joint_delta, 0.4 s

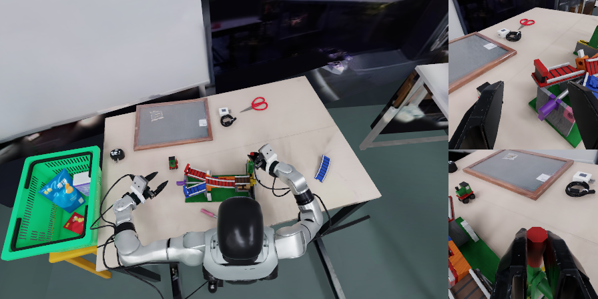R joints -36 -39 11 -13 53 51 14, 369 -60 164, 64 69 -34, 70 -71 -9, 15. L joints 29 89 4 16 -88 -24 -62, 268 296 175, 74 -65 -18, -66 -75 1, 53. Camera -153 31 1095, 51 2 -86, -1 -100 -2

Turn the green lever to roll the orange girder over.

R582499515446419378517498
